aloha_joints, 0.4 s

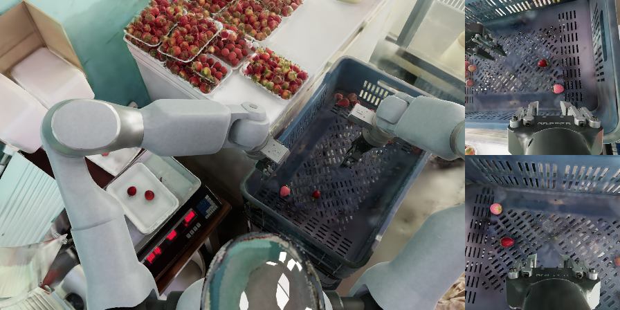R joints -111 -62 34 97 92 -16 -35, 465 -301 219, 7 18 -98, 86 -51 -4, 43. L joints 124 74 -83 -103 -54 18 38, 412 -94 287, 8 -35 -93, -74 61 -29, 43. Camera -30 22 1277, 44 2 -90, 0 -100 -2
[2.165, 1.293, -1.448, -1.790, -0.949, 0.311, 0.662, 0.42, -1.930, -1.088, 0.591, 1.684, 1.609, -0.287, -0.613, 0.42]

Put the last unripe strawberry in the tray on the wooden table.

[2.266, 1.461, -1.481, -1.643, -0.830, 0.358, 0.813, 0.43, -1.990, -1.067, 0.592, 1.515, 1.455, -0.166, -0.771, 0.43]
